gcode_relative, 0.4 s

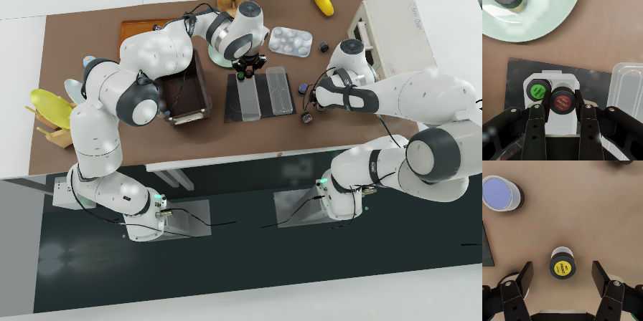R 311 -375 36, -1 0 -100, 2 -100 0, 77. L 473 -82 60, 2 -1 -100, 5 -100 1, 34. Camera -209 7 1086, 28 -2 -96, -10 -99 -1

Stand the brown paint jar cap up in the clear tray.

T1 G91 G1 X0.0 Y0.0 Z0.0 A0.0 B0.0 C0.0 S77.2
T2 G91 G1 X4.9 Y0.7 Z0.4 A0.0 B0.3 C0.0 S0.0
